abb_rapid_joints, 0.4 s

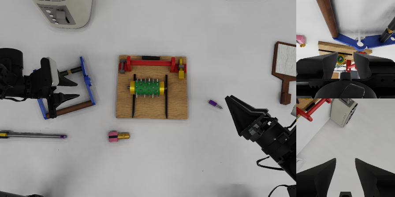R joints 8 44 39 -5 -32 50, 279 -173 269, 75 64 -15, -27 51 82, 37. L joints 8 104 71 -53 46 80, 349 226 75, 15 -70 -70, 96 27 -6, 32. Camera 160 5 759, 24 0 -97, 2 -100 0
T_ROB_R: MoveAbsJ [8.0,43.6,39.4,-5.5,-31.7,50.4], vmax, fine, tool0;
T_ROB_R: g_MoveTo 37.2;
T_ROB_L: MoveAbsJ [8.0,103.5,71.1,-53.5,45.9,79.5], vmax, fine, tool0;
T_ROB_L: g_MoveTo 32.0;

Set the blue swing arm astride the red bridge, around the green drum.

T_ROB_R: g_MoveTo 38.0;
T_ROB_L: MoveAbsJ [10.7,113.9,90.2,-68.6,39.9,82.6], vmax, fine, tool0;
T_ROB_L: g_MoveTo 31.6;
